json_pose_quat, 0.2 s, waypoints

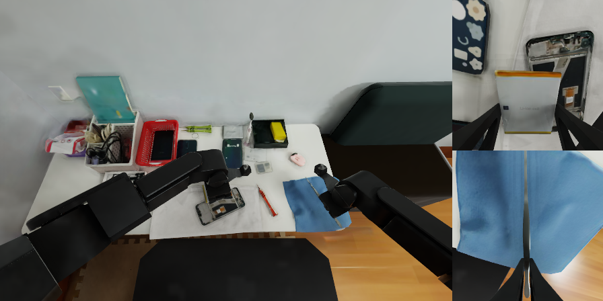R 377 -285 54, -1 -1 -100, 43 -90 1, 6. L 438 57 41, -3 0 -100, -96 -27 3, 61. Base. Camera 217 25 669, 50 0 -86, 0 -100 0
{"right": {"position": [0.377, -0.285, 0.054], "rotation": [0.005, 0.976, 0.218, -0.006], "gripper": 0.006}, "left": {"position": [0.438, 0.057, 0.041], "rotation": [0.007, 0.796, -0.604, -0.013], "gripper": 0.061}, "base": [0.000, 0.000, 0.000]}

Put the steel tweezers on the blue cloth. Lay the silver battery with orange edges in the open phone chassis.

{"right": {"position": [0.379, -0.289, 0.043], "rotation": [-0.006, 0.974, 0.226, -0.005], "gripper": 0.000}, "left": {"position": [0.435, 0.049, 0.045], "rotation": [0.000, 0.821, -0.571, 0.001], "gripper": 0.053}}
